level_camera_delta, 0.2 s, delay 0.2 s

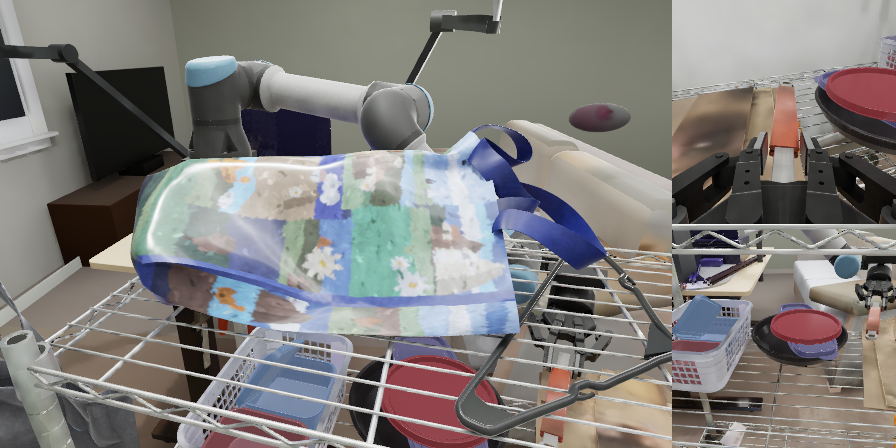R 374 474 525, -47 32 -82, -86 6 51, 29. Camera 559, 0 39 92, 100 0 0

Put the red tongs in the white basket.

R502495500500500499471
